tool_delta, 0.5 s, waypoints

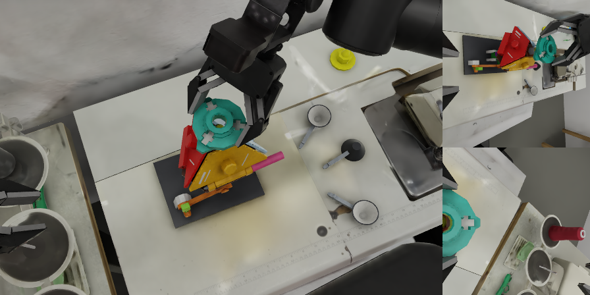R -5 511 222, -41 76 -51, -81 -4 58, 74. L -228 464 87, 67 71 22, 31 0 -95, 34. Camera 799, 0 94 35, 100 0 0

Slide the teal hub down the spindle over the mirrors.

R495499506500500500459 L499500501500501500501
